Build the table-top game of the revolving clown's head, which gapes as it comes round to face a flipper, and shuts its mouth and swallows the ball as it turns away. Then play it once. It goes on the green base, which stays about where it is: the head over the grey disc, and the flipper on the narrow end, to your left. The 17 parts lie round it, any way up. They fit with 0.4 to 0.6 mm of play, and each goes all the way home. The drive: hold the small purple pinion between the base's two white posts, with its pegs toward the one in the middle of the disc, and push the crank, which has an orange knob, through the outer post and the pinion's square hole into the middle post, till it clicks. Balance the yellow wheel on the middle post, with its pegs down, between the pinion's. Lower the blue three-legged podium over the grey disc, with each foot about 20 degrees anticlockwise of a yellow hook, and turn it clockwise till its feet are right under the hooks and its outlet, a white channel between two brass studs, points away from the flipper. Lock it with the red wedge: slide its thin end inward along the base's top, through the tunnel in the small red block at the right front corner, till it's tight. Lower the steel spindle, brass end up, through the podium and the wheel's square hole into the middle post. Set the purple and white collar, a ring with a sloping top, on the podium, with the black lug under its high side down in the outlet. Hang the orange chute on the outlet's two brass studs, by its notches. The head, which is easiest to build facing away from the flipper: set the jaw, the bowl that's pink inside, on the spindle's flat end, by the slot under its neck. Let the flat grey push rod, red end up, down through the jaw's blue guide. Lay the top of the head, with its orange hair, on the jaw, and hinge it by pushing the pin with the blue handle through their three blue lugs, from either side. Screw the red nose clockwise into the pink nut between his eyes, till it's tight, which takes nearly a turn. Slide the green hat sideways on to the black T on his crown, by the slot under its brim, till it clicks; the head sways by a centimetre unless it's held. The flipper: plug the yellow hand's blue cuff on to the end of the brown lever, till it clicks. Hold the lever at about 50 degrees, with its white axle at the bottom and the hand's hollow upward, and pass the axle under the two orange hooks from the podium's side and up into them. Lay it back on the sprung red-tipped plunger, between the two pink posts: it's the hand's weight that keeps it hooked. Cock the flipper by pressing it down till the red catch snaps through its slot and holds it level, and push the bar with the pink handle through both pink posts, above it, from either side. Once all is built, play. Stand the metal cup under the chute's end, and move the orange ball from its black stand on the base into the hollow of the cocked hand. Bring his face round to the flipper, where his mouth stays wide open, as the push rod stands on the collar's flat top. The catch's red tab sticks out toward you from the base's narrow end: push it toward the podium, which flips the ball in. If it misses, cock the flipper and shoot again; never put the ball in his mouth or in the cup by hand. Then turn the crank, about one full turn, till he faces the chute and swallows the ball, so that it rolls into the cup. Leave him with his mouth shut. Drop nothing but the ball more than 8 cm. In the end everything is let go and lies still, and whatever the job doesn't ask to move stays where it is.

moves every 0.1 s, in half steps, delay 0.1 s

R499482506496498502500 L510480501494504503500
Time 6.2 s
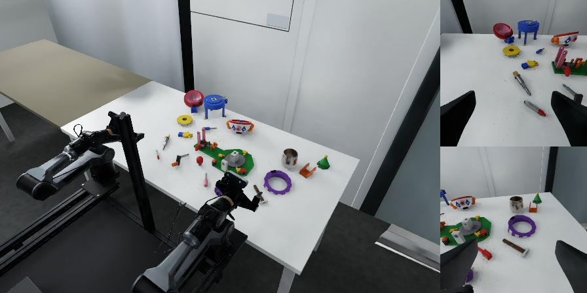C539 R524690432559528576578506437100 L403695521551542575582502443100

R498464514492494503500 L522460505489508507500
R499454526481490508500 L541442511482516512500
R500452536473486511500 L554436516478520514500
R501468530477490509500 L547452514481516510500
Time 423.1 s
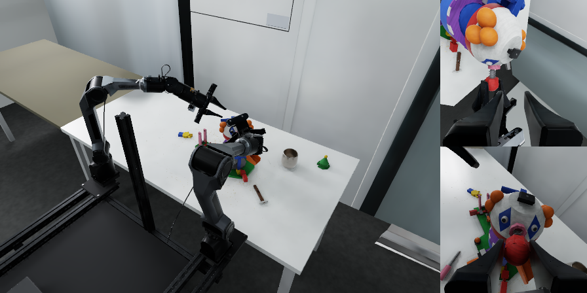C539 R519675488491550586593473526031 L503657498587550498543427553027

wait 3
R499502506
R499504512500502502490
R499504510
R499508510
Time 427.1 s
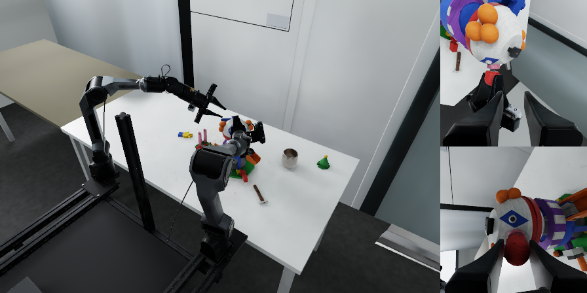C539 R517678492502550587510586450031 L503657498587550498543427553027

R490504501499536574490
R492504501499536574490
R492504501500536572490
R492504501500536572490
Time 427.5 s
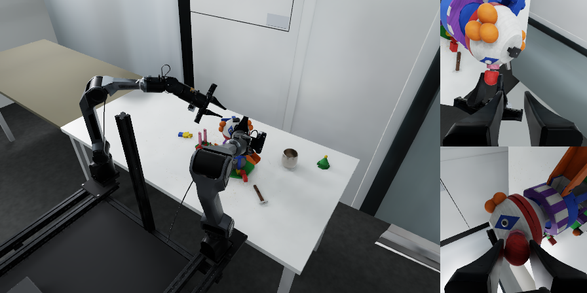C539 R516678492501549587462580455031 L503657498587550498543427553027

R494502503500536572490
R494502503500536572490
R494502503500536572490
R494502503500536572490
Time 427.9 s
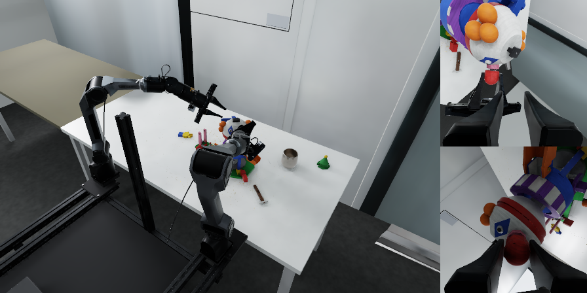C539 R516678492500549587424556468031 L503657498587550498543427553027

R496500504500536572490
R496500504500536572490
R496500504502536573490
R496500504501536575490
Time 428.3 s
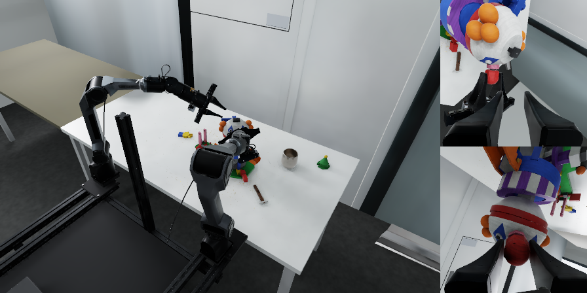C539 R516678492500549587403521488031 L503657498587550498543427553027

R496500502501538575490
R496500502501538577490
R496500504501538577490
R496502502500524552490
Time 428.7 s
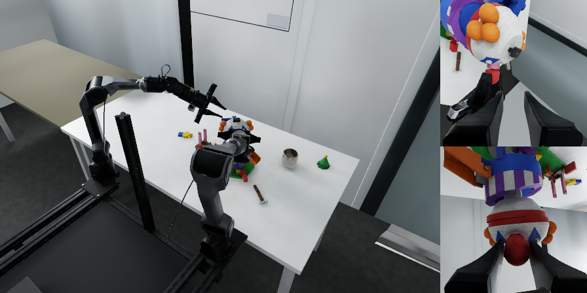C539 R515678492500547588402481511031 L503657498587550498543427553027

R496500502499510528490
R496500502499500510490
R496500502
R496500502
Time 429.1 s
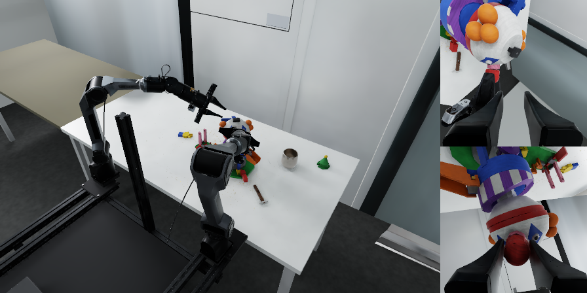C539 R515678493500548588406470516031 L503657498587550498543427553027

R496500502
R496500502
R496500502
R496500500
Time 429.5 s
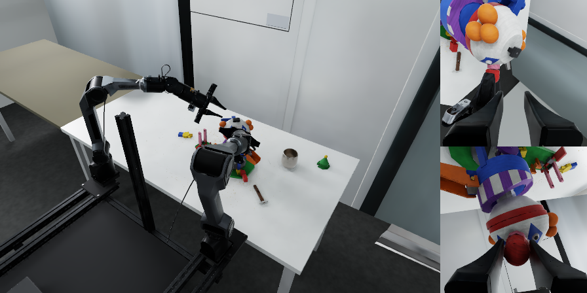C539 R516678493499548588406469516031 L503657498587550498543427553027

hold
hold
R498500500500500500516
R498500500500500500516
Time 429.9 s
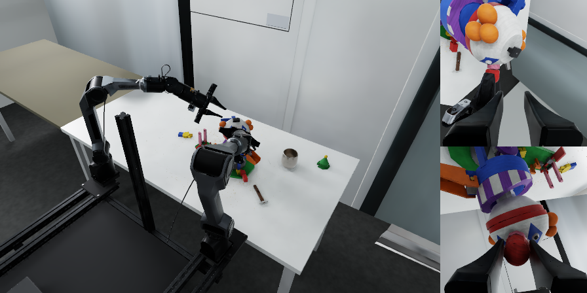C539 R515678493499548588406469516035 L503657498587550498543427553027

R500500500500500500511
hold
hold
hold
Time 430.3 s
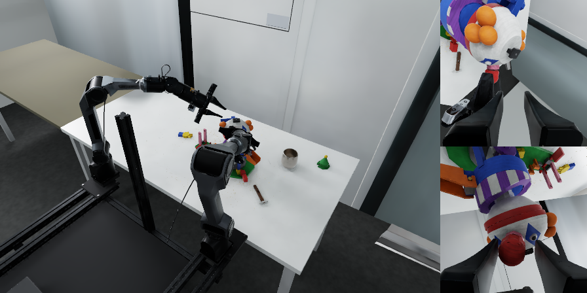C539 R515678493498548588406468515046 L503657498587550498543427553027

R504500500500490486500
R504498502499476476500
R504498504501456436500
R502500502503442404500
R504500502505436386500
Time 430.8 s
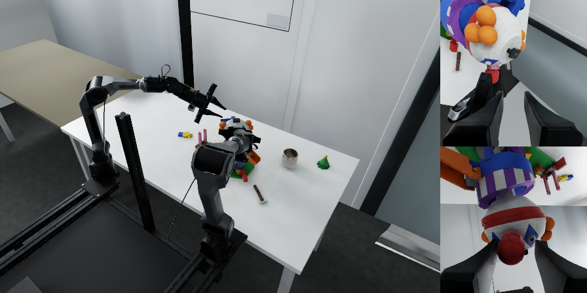C539 R515678493494549587400496495046 L503657498587550498543427553027

R504500502505438386500
R504498502507440390500
R504498500507442392500
R504498500507442392500
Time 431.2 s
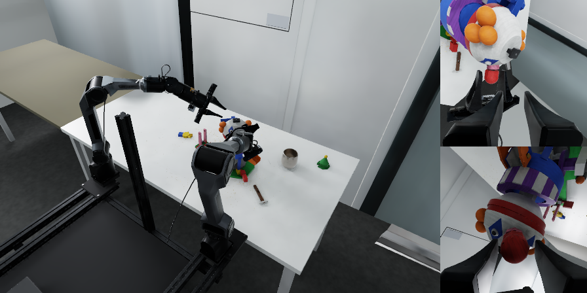C539 R515678493493550586425554463046 L503657498587550498543427553027

R504500500507442392500
R504502498507442392500
R504502498507442392500
R504504496505442392500
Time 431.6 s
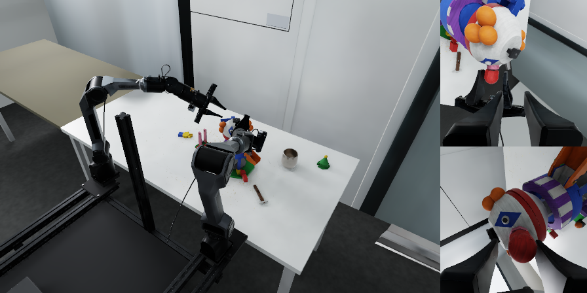C539 R516677494495550586484585450046 L503657498587550498543427553027

R504506496505442392500
R504508496505442392500
R504506496505442392500
R504504496505442392500
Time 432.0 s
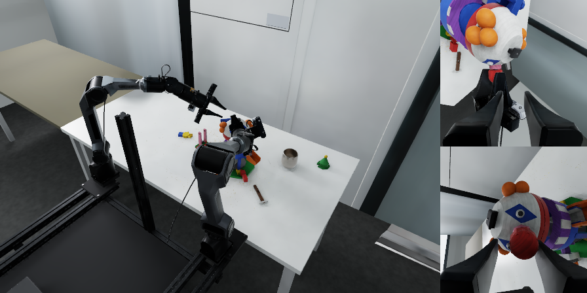C539 R517678494496551586551575458046 L503657498587550498543427553027

R504504496507442392500
R502504496505460426500
R502504496503478460500
R502504496499494488472
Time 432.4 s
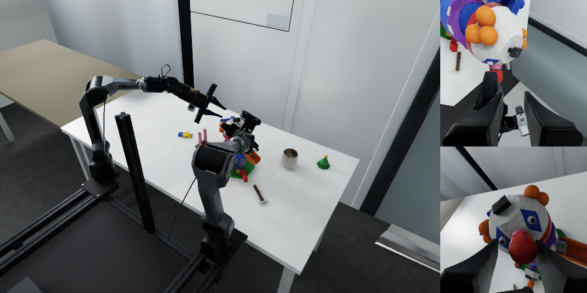C539 R517677494497550586588543478046 L503657498587550498543427553027

R504504496500500498472
R502504496500500498485
R502504496500500498488
R502502498500500500488
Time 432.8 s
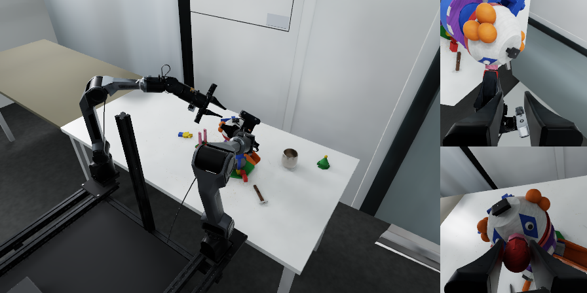C539 R517678494497550586588542479031 L503657498587550498543427553027

R502502498500500500488
hold
hold
hold
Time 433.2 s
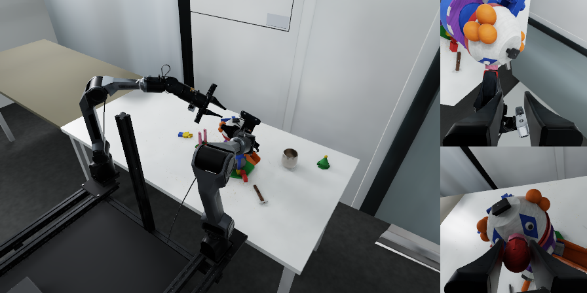C539 R517678494497550587588542479031 L503657498587550498543427553027

hold
R504502500496502518490
R510502503494506534490
R507502505493522560490
R505502505491534574490
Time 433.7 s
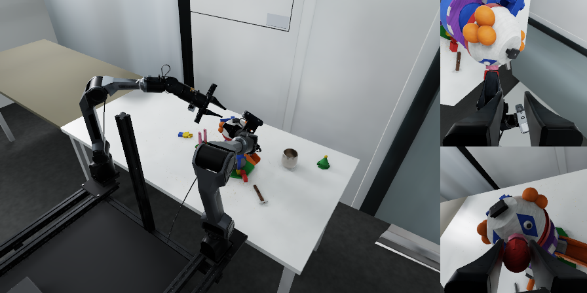C539 R518678494493551586579555474031 L503657498587550498543427553027

R502502504491540575490
R501502506491540574490
R503502506492538570490
R503502506492538570490
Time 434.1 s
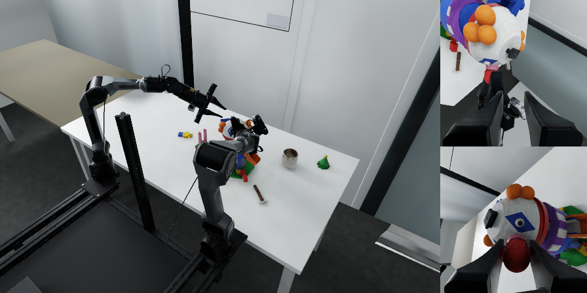C539 R518678494490551586542580457031 L503657498587550498543427553027

R501502506490540569490
R501500506490540569490
R502500504490540567490
R504498504492538566490
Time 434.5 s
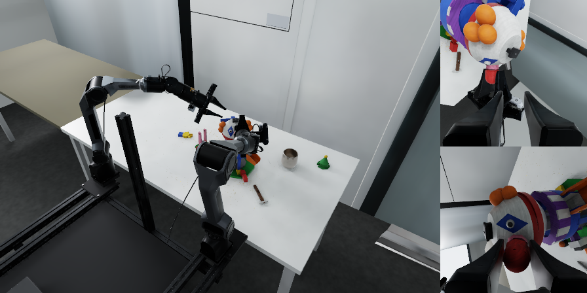C539 R518679494489551585497585448031 L503657498587550498543427553027

R502498504492538566490
R502498504492538566490
R502496504492540566490
R502496504492540566490
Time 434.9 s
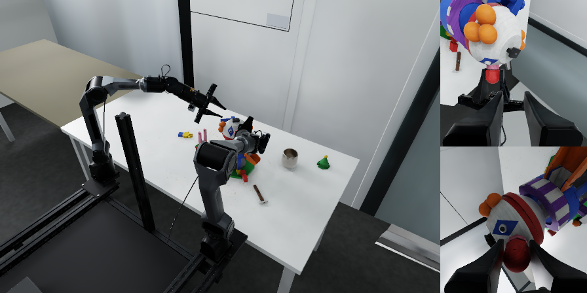C539 R517679494489551585454574450031 L503657498587550498543427553027

R502496504492540566490
R502496504492538566490
R502494504495526544490
R501492506497514522490
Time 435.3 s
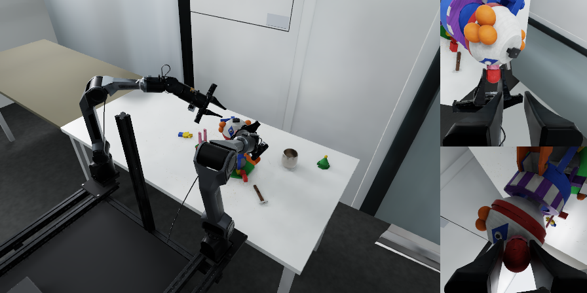C539 R517680494488550586423550460031 L503657498587550498543427553027

R499494506499504506490
R501494506
R501492506
R501492506
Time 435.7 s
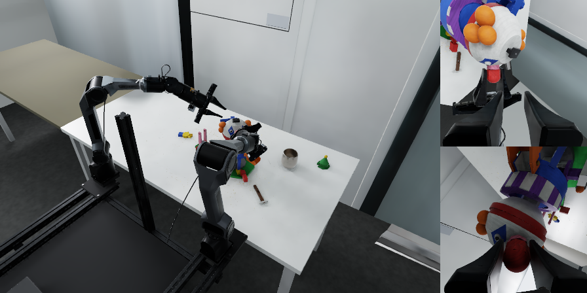C539 R517680494488551585420547462031 L503657498587550498543427553027

R502494504
R500496502
hold
hold
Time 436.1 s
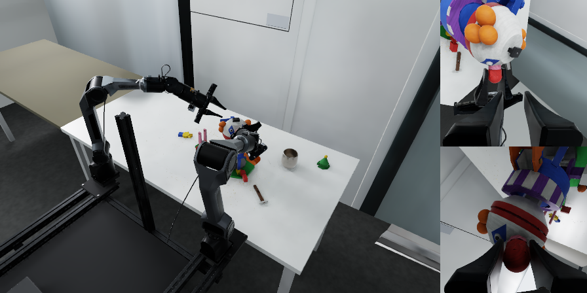C539 R517679494489551586421547462031 L503657498587550498543427553027

hold
hold
R500500500501492494490
R500500500502486486490
R496500500502486486514
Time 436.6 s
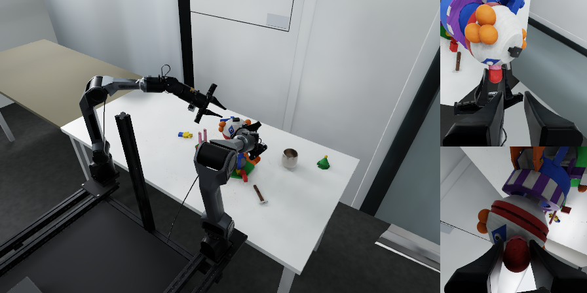C539 R517679494488550585423550460031 L503657498587550498543427553027

R498500500501490492512
R498502500500494498507
R500504498
R500504496
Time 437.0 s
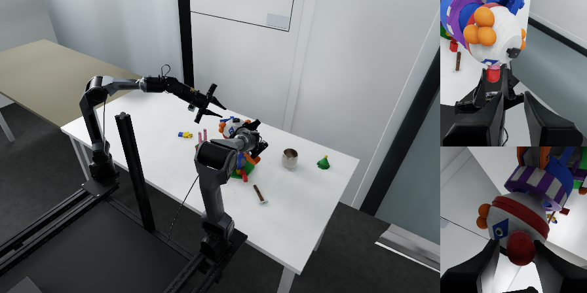C539 R517678495487550585426552458042 L503657498587550498543427553027

R500504496
R504498486
R505492476
R505488472
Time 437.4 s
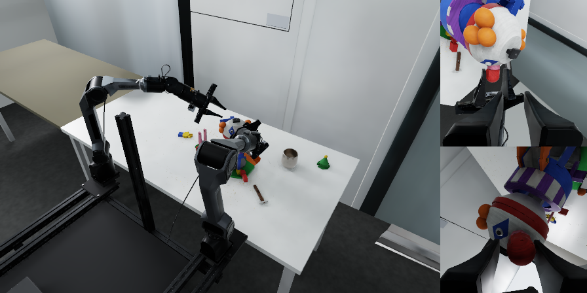C539 R518678494486551585427552457042 L503657498587550498543427553027

R501488476
R498490480
R498492480
R499490478
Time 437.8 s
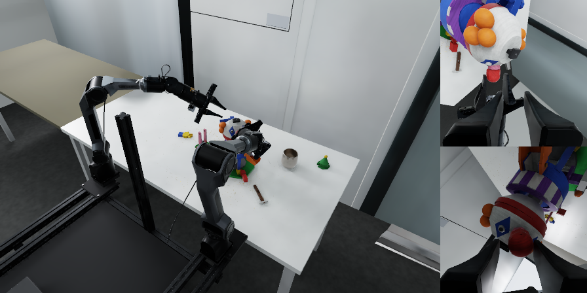C539 R519677491486551585427553456042 L503657498587550498543427553027

R499490478
R499490478
R496492481
R495496487
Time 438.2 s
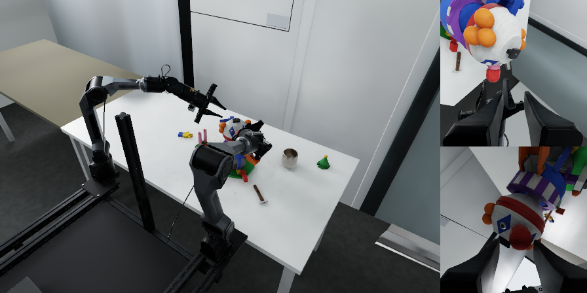C539 R519675488486551585427553456042 L503657498587550498543427553027

R497498492
R497500494
R497498494
R497498494
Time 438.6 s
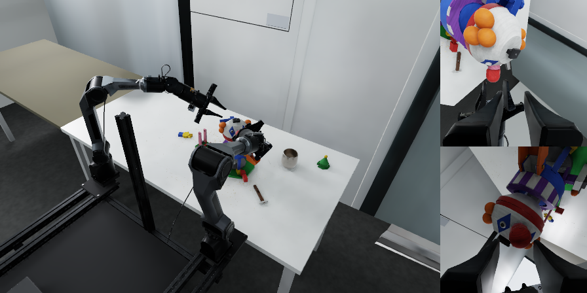C539 R519675488486551585427553456042 L503657498587550498543427553027

R496498496
hold
hold
hold
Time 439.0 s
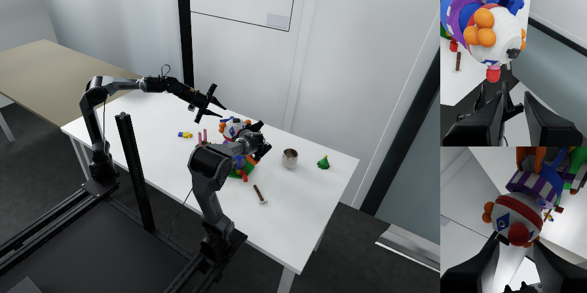C539 R518675487486550585426552457042 L503657498587550498543427553027

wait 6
R500502500498510514500
R500502502497518528500
R500506504497522540500
R501510506499524546500
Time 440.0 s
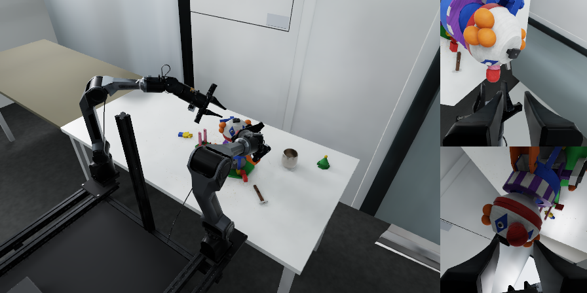C539 R518675487485550585418542461042 L503657498587550498543427553027

R500512516500518532500
R497514522500510518500
R499516524499504508500
R500512518
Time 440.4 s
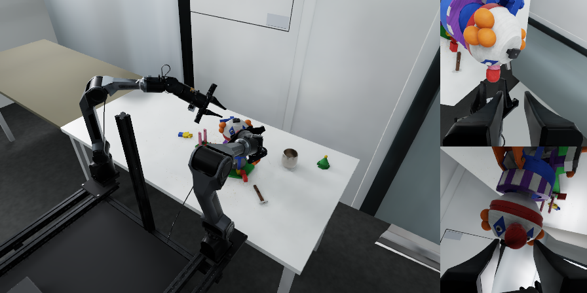C539 R517676489485548586411531467042 L503657498587550498543427553027

R502510518
R504510521
R503510523
R505508525
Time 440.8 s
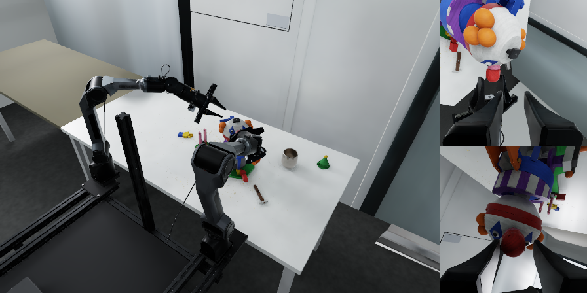C539 R516678490484549586411530467042 L503657498587550498543427553027

R506504521
R506500515505488472500
R505500511510474447500
R505500511513464427500
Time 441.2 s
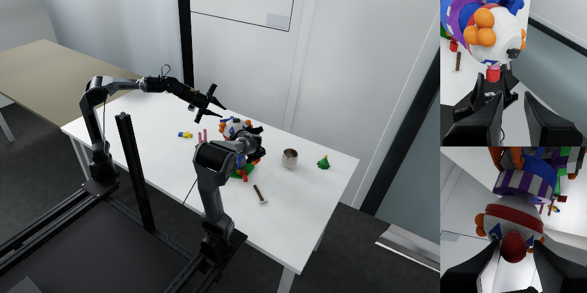C539 R517679492484549586417540462042 L503657498587550498543427553027

R505500509513460421500
R505502507511460421500
R505504507511458421500
R505504507508472447500
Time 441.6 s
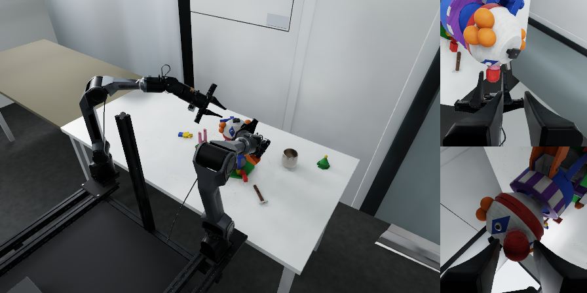C539 R517679492485549586453573450042 L503657498587550498543427553027

R505504507505486472500
R503504506501496492476
R503504506500498498476
R501504506500500500488
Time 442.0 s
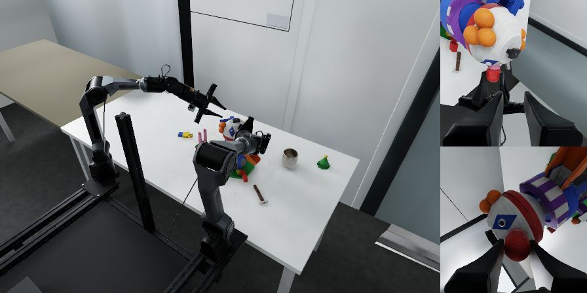C539 R517678492486549586466579449031 L503657498587550498543427553027

R501504506500500500488
R502504504500500500488
R504504504
R502504502
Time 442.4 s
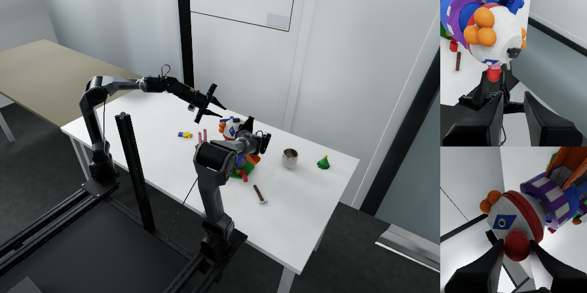C539 R518678493486549586466579449031 L503657498587550498543427553027

R500504500
R500504500
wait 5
R502504500496510518490
R502504502494520538490
R502504502492528553490
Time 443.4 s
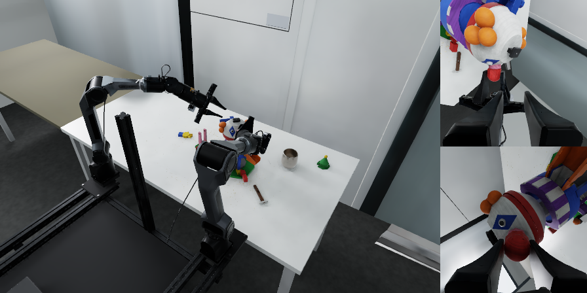C539 R518678493486549586459577450031 L503657498587550498543427553027

R504504502489532559490
R504506502489534561490
R504506502489534561490
R504506502491524543490
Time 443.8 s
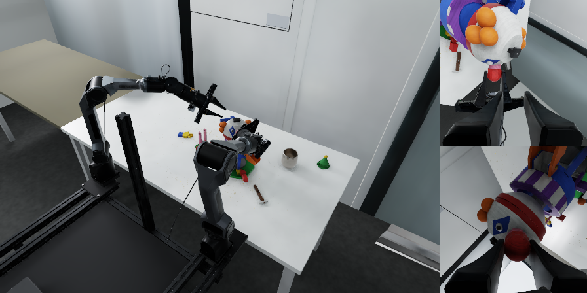C539 R517678493485548586431558456031 L503657498587550498543427553027

R504506502495514526490
R502506502496508514490
R504506502497506508490
R504506502497506508490
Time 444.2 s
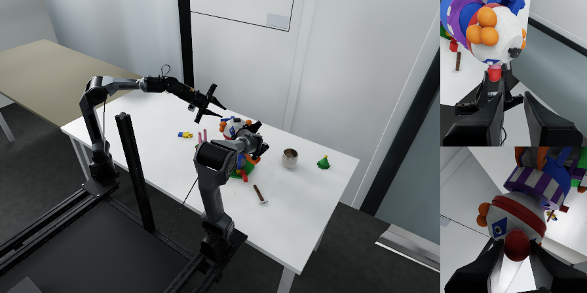C539 R517678493485548587425551459031 L503657498587550498543427553027

R504506502497504508490
R502506502497504508490
R504506502497504506490
R504506502497504506490
R504506502497504506490
R502506502497504506490
R504506502497504506490
R504506502497504506490
R504506502498500498490
R504508502499496488490
R502508502499496490514
R502508502499498492512
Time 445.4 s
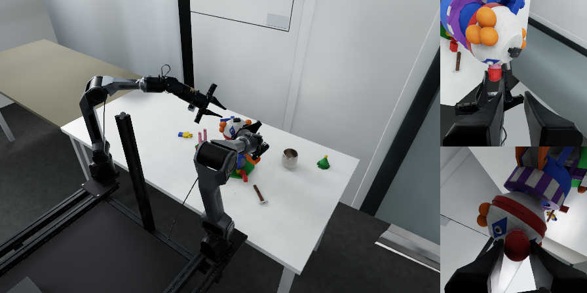C539 R517678493485548586427553457035 L503657498587550498543427553027

R502504502500500498507
R500490500
R498488498
R496488498
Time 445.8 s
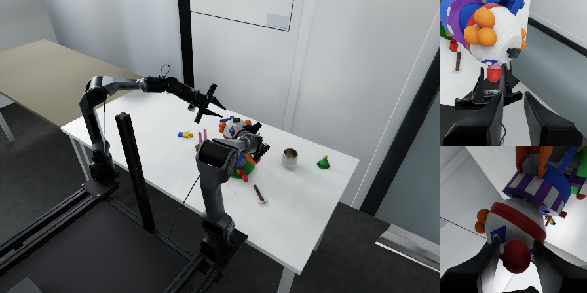C539 R518681494485550586427553457042 L503657498587550498543427553027

R500478484
R503468470
R505462460
R505464456
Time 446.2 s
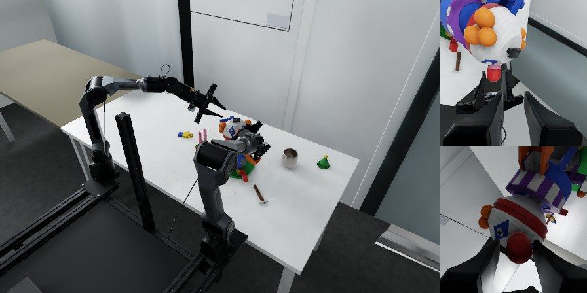C539 R519677491486548586427554458042 L503657498587550498543427553027

R501476470
R500488482
R499496492
R499496494
